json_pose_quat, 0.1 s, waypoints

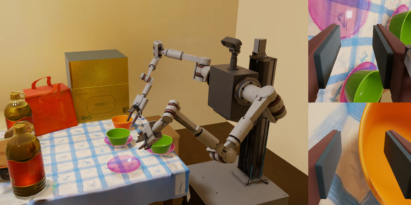R 619 -329 75, 53 15 -83, 61 -75 25, 38. L 725 254 207, 19 -69 -70, 16 -68 71, 29. Base. Camera 1088 1511 905, -31 -89 -34, -94 33 0
{"right": {"position": [0.619, -0.329, 0.075], "rotation": [0.029, 0.890, 0.351, 0.288], "gripper": 0.038}, "left": {"position": [0.725, 0.254, 0.207], "rotation": [0.382, 0.916, 0.113, 0.055], "gripper": 0.029}, "base": [0.000, 0.000, 0.000]}

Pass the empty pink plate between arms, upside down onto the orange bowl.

{"right": {"position": [0.611, -0.331, 0.085], "rotation": [0.025, 0.889, 0.353, 0.290], "gripper": 0.040}, "left": {"position": [0.726, 0.255, 0.208], "rotation": [0.379, 0.917, 0.110, 0.058]}}
